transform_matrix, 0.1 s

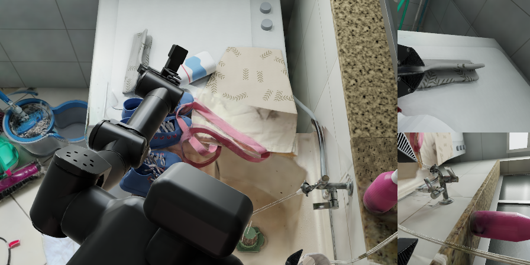R 264 -237 300, 95 12 -28, 13 -99 3, 103. L 572 533 68, 38 72 -59, 37 -70 -61, 9. Camera -119 -140 1446, 38 25 -89, 55 -84 0
right matrix: 0.273 0.132 0.953 0.264 0.063 -0.991 0.119 -0.237 0.960 0.028 -0.279 0.300; gripper: 0.103
left matrix: 0.848 0.373 0.375 0.572 -0.010 -0.698 0.716 0.533 0.529 -0.611 -0.589 0.068; gripper: 0.009

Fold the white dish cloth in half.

left matrix: 0.848 0.373 0.376 0.572 -0.010 -0.698 0.716 0.533 0.530 -0.611 -0.589 0.068; gripper: 0.026
